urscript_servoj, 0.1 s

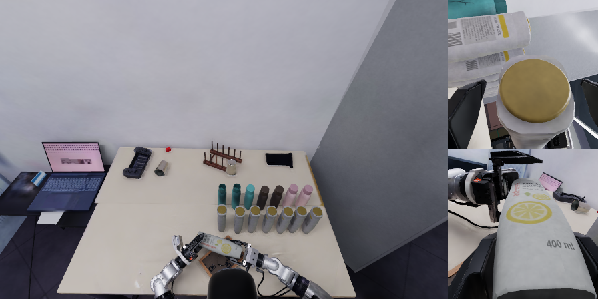R joints -26 -56 43 -25 35 -10 16, 246 -2 146, 37 93 -4, 90 -35 26, 51. L joints -13 13 31 -2 -108 73 -1, 292 97 151, 65 -72 25, -25 11 96, 82. Camera -43 44 1009, 69 -4 -72, -4 -100 2
servoj([-0.4473, -0.9699, 0.7433, -0.4355, 0.6125, -0.1801, 0.2802]) # right
rq_move(98) # right
servoj([-0.2352, 0.2345, 0.5374, -0.0314, -1.8903, 1.2672, -0.0178]) # left
rq_move(3) # left

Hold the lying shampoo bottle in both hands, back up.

servoj([-0.4416, -0.9661, 0.7418, -0.4396, 0.6106, -0.2065, 0.2771]) # right
rq_move(209) # right
rq_move(1) # left
